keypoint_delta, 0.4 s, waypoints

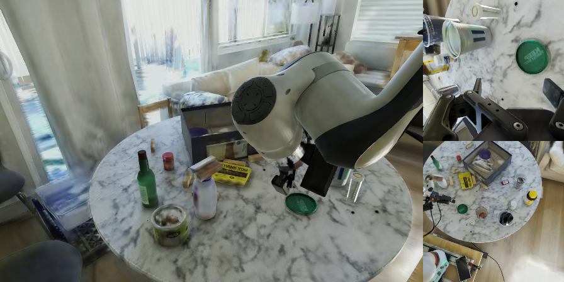R 205 354 525, 45 70 55, -47 71 -52, 88. Camera 497, -1 46 89, 100 2 0

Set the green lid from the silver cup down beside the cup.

R498501498506498500504504492
